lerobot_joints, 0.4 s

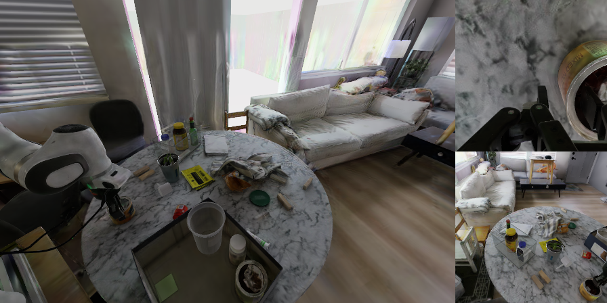R joints 18 -4 -17 -167 -9 165 29, 337 16 60, 0 -1 -100, 35 94 -1, 36. Camera 240 -518 606, 67 47 -57, 58 -82 0
{"j1.pos": 18.0, "j2.pos": -3.7, "j3.pos": -17.0, "j4.pos": -167.2, "j5.pos": -8.7, "j6.pos": 165.2, "j7.pos": 29.0, "grip.pos": 41}

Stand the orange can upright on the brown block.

{"j1.pos": 18.9, "j2.pos": -3.7, "j3.pos": -17.3, "j4.pos": -167.3, "j5.pos": -5.7, "j6.pos": 165.5, "j7.pos": 26.1, "grip.pos": 40}
